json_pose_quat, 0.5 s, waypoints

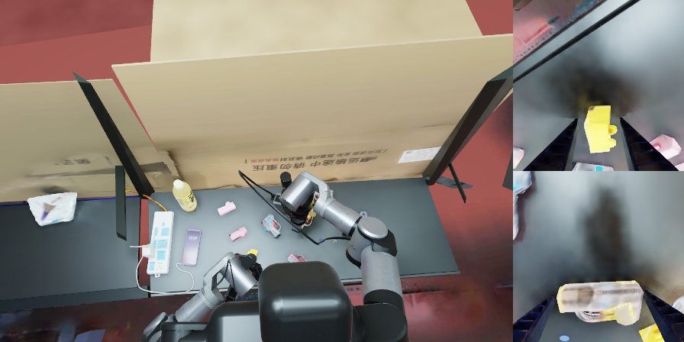R 403 -147 14, -4 -9 -99, 89 -45 0, 102. L 242 75 17, 18 -10 -98, 49 87 0, 49. Camera 66 51 1367, 37 -2 -93, -6 -100 0
{"right": {"position": [0.403, -0.147, 0.014], "rotation": [0.028, 0.852, 0.522, -0.043], "gripper": 0.102}, "left": {"position": [0.242, 0.075, 0.017], "rotation": [0.101, 0.254, 0.962, -0.025], "gripper": 0.049}}

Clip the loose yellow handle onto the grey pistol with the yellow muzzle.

{"right": {"position": [0.403, -0.148, 0.014], "rotation": [0.029, 0.851, 0.522, -0.042], "gripper": 0.063}, "left": {"position": [0.242, 0.074, 0.016], "gripper": 0.007}}
